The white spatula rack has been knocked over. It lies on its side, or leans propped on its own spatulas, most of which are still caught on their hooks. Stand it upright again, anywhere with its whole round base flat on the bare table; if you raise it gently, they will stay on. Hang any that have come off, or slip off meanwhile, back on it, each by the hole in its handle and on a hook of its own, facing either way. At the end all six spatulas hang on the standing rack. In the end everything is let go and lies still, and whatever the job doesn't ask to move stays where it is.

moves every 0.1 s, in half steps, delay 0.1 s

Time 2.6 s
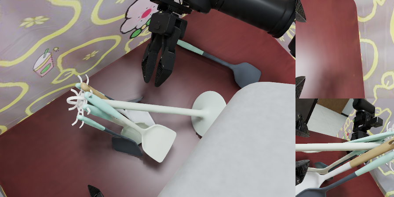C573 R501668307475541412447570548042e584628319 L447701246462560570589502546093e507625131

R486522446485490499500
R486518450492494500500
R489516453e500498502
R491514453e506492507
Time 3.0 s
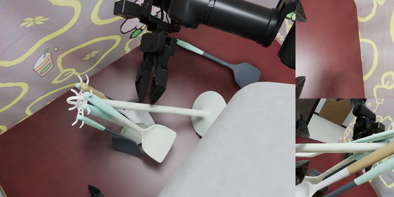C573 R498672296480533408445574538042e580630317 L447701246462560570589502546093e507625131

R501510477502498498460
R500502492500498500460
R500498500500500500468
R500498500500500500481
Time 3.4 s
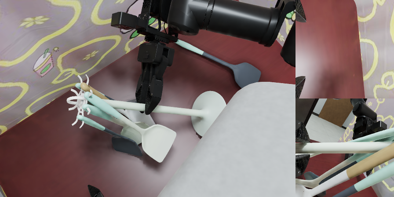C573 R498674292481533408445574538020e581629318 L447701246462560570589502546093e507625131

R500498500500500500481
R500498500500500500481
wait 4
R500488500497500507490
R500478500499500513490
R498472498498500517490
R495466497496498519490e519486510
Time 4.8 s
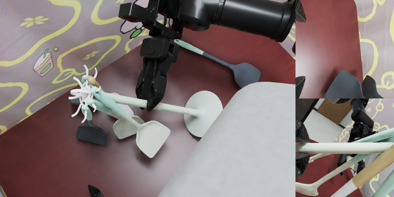C573 R498668293475529408434565538020e587627319 L447701246462560570589502546093e507625131

R501466506497514521490
R502466508499518521490e558492493
R504468509499524523490e571490488
R504470509501530522490
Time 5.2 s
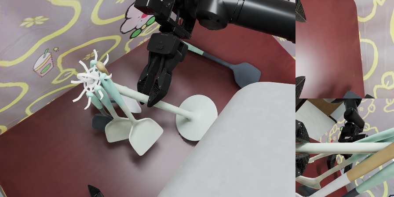C573 R498663295461525411431556546020e597627317 L447701246462560570589502546093e507625131

R506474507500532518490
R504472507500532518490
R501472506502534518490
R503474505502534518490
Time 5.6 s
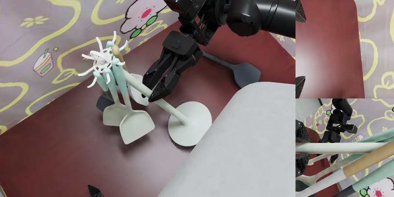C573 R499660298438521424439547563020e613625312 L447701246462560570589502546093e507625131

R505476505504534518490
R503478505504534516490
R505478505506534515490e560478459
R503476503506534515490e554478459
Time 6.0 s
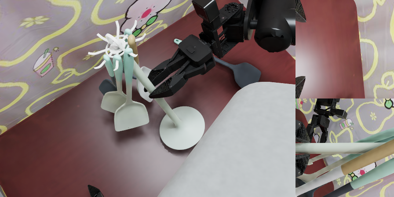C573 R499659300419518444453539579020e627620305 L447701246462560570589502546093e507625131

R503478503506534515490
R503478505506536515490
R503480505507536513490
R503480503509534512490
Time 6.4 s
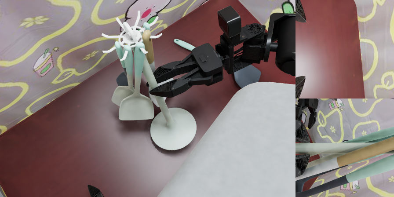C573 R500658303406514468474532591020e636615298 L447701246462560570589502546093e507625131

R502480502509534512490
R501478504509534512490
R501478504511534512490
R501476506511536514490
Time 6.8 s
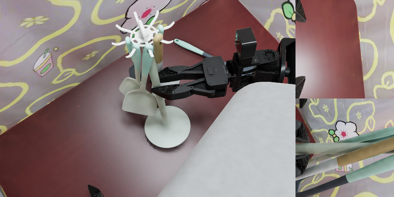C573 R501658305401512494497524597020e641613293 L447701246462560570589502546093e507625131

R501474504511536514490e513536440
R501476504511534512490
R500476508513534511490
R500474510517536511490
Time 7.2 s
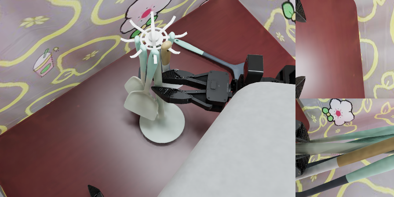C573 R503659307402508520521515597020e642619282 L447701246462560570589502546093e507625131

R499476506517534511490
R499478506517532511490
R499486506514528509490
R501496506513522505490
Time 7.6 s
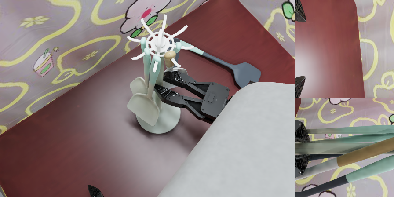C573 R503659309410502543543504590020e641628270 L447701246462560570589502546093e507625131

R499502504509512504490
R498502502503506505490e485522469
R498502502501502506490e488518474
R500508502
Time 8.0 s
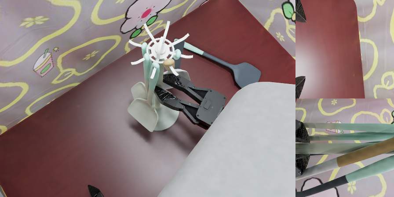C573 R503662310413499550550501587020e638633263 L447701246462560570589502546093e507625131

R500508502
R500506502
R502506502
R502506502
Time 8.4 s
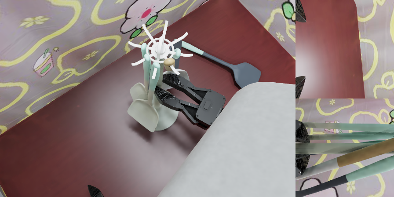C573 R503661310413497550550501587020e637634262 L447701246462560570589502546093e507625131

R502506502
R502506502
R502506502
R502506502
R500506502
R500506500
R500506500
R502506500
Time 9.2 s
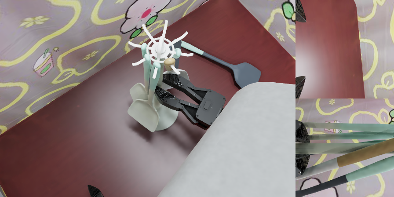C573 R503661310413497550550501587020e637634261 L447701246462560570589502546093e507625131

R502506500
R500506500500500500516
R500506500500500500516
R500506500500500498514
R500494500500500500507
R500490498
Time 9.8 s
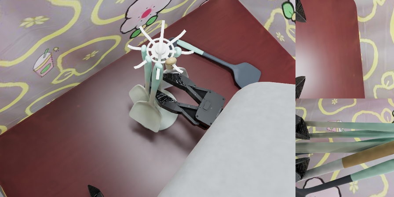C573 R503664310413498550550501587033e637634261 L447701246462560570589502546093e507625131

R500490498
R498490498
R498492498
R498492498
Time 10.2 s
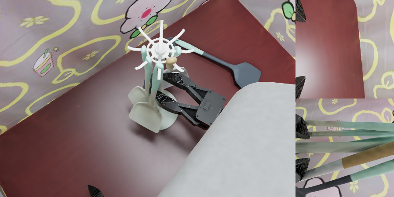C573 R503663310413498550550501587035e637634261 L447701246462560570589502546093e507625131

R498492498
R520492487
R540490477
R552492468
R555488465
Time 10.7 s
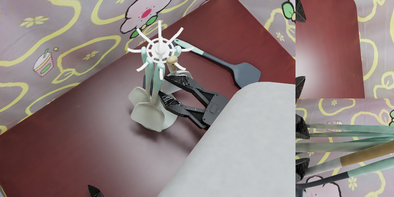C573 R508663308414498550550501586035e640630261 L447701246462560570589502546093e507625131

R559482462
R561476461e536444486
R562468459e536434488
R566462458
